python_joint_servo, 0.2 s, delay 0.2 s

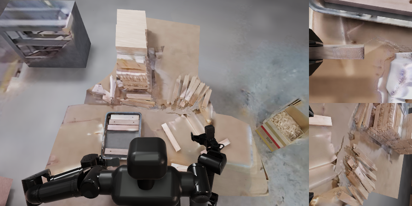R joints 26 -8 -25 -153 11 68 52, 361 -320 260, 79 25 -56, 30 -96 -1, 107. L joints 54 76 -8 -154 -14 68 -40, 127 299 86, -1 -4 -100, -99 -16 1, 21. Camera -89 -27 1428, 48 0 -88, 2 -100 1
right.servo_j([0.449, -0.139, -0.439, -2.670, 0.192, 1.193, 0.900])
right.gripper.move(0.107)
left.servo_j([0.951, 1.319, -0.143, -2.679, -0.239, 1.189, -0.703])
left.gripper.move(0.021)

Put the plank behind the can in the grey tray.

left.servo_j([0.268, 1.239, -0.712, -2.599, -0.494, 1.260, -1.039])
left.gripper.move(0.010)
